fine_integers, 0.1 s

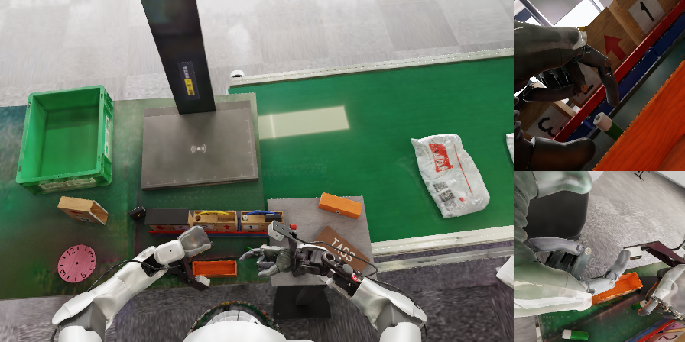R 288 -28 210, -64 73 25, 58 67 -45, 72, tips 23 100 125, 22 184 122, 2 108 56, -15 114 66, -36 110 60. L 387 161 45, 25 10 -96, -39 92 -1, 36, tips 21 -111 124, 23 -157 127, 2 -109 60, -15 -115 69, -37 -114 64. Camera 73 -34 1300, 43 -1 -90, -3 -100 -1
28804,-2752,20962,-8198,-10379,-3069,7227,2252,10028,12519,2188,18422,12175,184,10760,5624,-1486,11431,6565,-3603,10988,6037,38689,16078,4528,-5709,28172,704,3619,2088,-11136,12389,2265,-15744,12697,172,-10908,6016,-1483,-11490,6865,-3693,-11426,6436

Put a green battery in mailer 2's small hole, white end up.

28820,-2753,20985,-8209,-10379,-3070,7412,2250,10056,12506,2190,18381,12186,184,10761,5624,-1486,11431,6565,-3603,10988,6037,38590,15969,4112,-5727,28271,640,0,2078,-11612,12009,2265,-13931,12143,171,-10908,6014,-1483,-11490,6865,-3693,-11426,6436
